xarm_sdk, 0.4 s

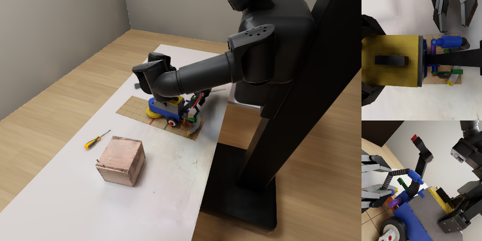R 216 -69 119, 3 99 -14, 77 -11 -62, 40. L 375 -8 149, 1 -1 -100, 15 99 -1, 80. Camera 57 743 851, 21 -65 -73, -95 -31 0
right.set_servo_cartesian([215.8, -68.9, 119.0, -102.8, -50.1, 8.1])
right.set_gripper_position(320)
left.set_servo_cartesian([375.2, -8.4, 149.4, -179.7, 0.5, 171.2])
left.set_gripper_position(640)

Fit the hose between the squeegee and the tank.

right.set_servo_cartesian([223.9, -67.1, 145.1, -95.4, -34.0, 0.8])
right.set_gripper_position(325)
left.set_servo_cartesian([375.2, -8.4, 149.4, -179.8, 0.3, 171.1])
left.set_gripper_position(312)
